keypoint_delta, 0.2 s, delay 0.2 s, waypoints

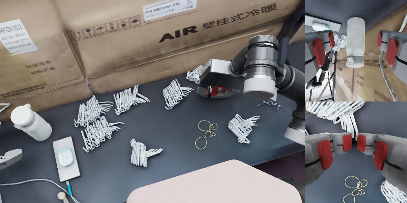R 207 883 419, -7 98 19, 98 10 -15, 16. L -447 803 221, 62 54 57, -68 0 73, 106. Camera 897, 0 92 40, 100 0 0

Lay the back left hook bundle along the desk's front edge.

R507500495504501504503501499 L499501499502498502502498502
